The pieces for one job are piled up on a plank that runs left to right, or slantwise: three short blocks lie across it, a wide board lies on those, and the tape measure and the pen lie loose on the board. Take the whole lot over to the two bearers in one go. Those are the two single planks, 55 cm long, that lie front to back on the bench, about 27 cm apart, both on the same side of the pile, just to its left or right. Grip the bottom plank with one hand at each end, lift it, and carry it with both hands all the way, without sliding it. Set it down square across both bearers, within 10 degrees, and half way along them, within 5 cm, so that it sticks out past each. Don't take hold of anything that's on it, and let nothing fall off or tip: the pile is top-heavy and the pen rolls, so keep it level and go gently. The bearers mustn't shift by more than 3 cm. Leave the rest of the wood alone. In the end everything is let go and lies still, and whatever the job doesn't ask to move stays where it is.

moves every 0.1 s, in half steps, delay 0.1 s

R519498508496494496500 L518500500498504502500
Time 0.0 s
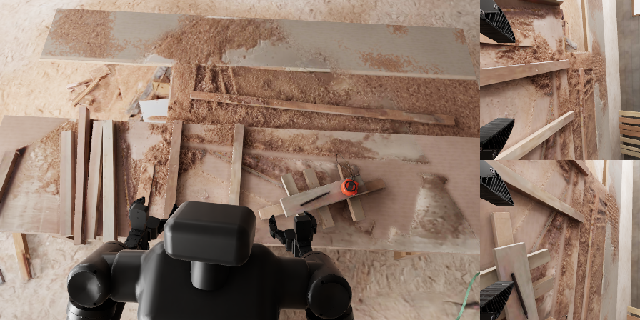C567 R546795323491561579599500512106e562719195 L435789332517556581598501479105e412722202

R537496515495490492500 L538500501498508502500
R560488529495486486500 L560496503498512504500e458514526
R567490532491484485500e579508539 L568498502496512504500e451518534
R569488534493484483500e581506543 L572496502496516504500
R569486534493482483500 L570496502496516504500
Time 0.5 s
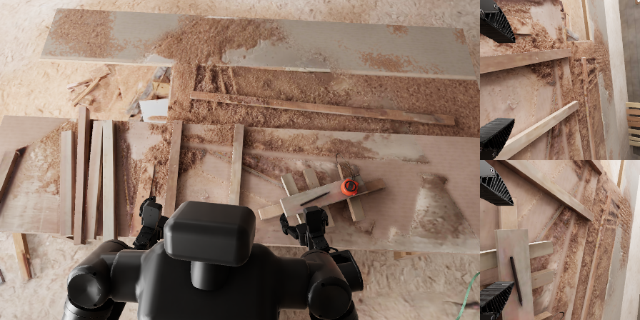C567 R557794326488567573597493523106e573721201 L446789332521559578596503471105e406724207

R569490532491480483500 L570496504496514504500
R571488534493482483500 L568496504496514502500
R569490532491482483500 L570494504498514504500
R572494530489482483500 L570496504497514506500
R566492530491484483500 L566496504496514504500e500538548
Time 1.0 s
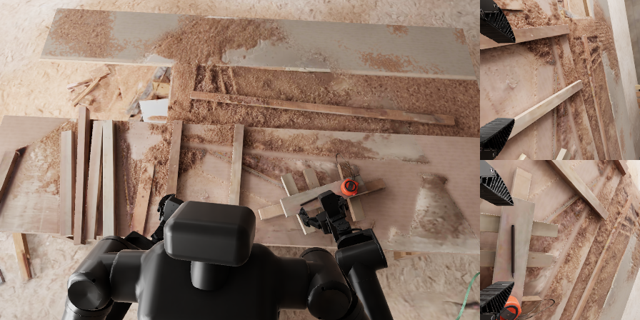C567 R573793333485575564590483540106e590720212 L462790332528564572591506460105e405733215

R566494530491484483500 L564496506496514504500e501540554
R568496530489480483500 L568498506496516504500
R562496527491484483500 L560496505498514502500
R562496527491482483500 L560498505498514504500
R566498528489480483500 L566504502495516506500
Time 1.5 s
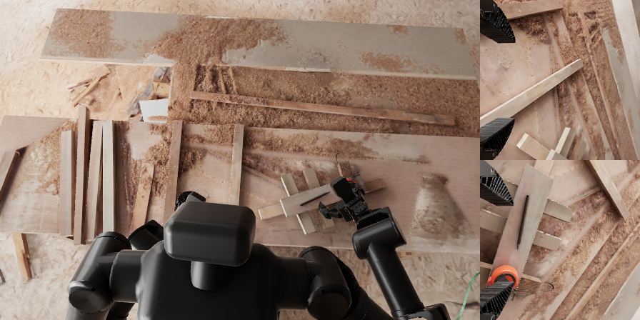C567 R589792340486583554578476558106e605712227 L479791332534569564585507448105e408743229

R560496527493484483500 L556500505496514504500
R556500525491482483500 L556502505496514504500
R562504525487478483500 L564504504496516504500
R554502523491484485500 L552502503498512502500
R552506521491484483500 L552504505496514504500
